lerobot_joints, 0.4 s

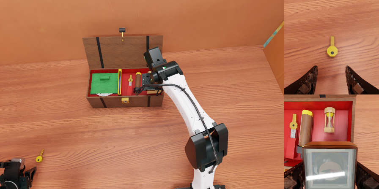R joints 18 116 110 -64 3 19, 452 -117 183, 35 5 -94, -3 -100 -7, 66. L joints 75 85 40 -41 40 84, 163 442 66, 64 -11 -76, -17 -99 0, 48. Camera 62 -36 909, 43 -3 -90, -9 -100 -1
{"right_j1.pos": 17.9, "right_j2.pos": 116.3, "right_j3.pos": 109.9, "right_j4.pos": -63.7, "right_j5.pos": 3.0, "right_j6.pos": 19.4, "right_grip.pos": 68, "left_j1.pos": 74.9, "left_j2.pos": 85.2, "left_j3.pos": 40.1, "left_j4.pos": -40.8, "left_j5.pos": 40.1, "left_j6.pos": 83.8, "left_grip.pos": 50}

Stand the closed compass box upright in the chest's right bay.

{"right_j1.pos": 19.4, "right_j2.pos": 117.7, "right_j3.pos": 112.7, "right_j4.pos": -62.7, "right_j5.pos": 5.5, "right_j6.pos": 21.9, "right_grip.pos": 25, "left_j1.pos": 74.9, "left_j2.pos": 85.2, "left_j3.pos": 40.1, "left_j4.pos": -40.8, "left_j5.pos": 40.1, "left_j6.pos": 83.8, "left_grip.pos": 50}
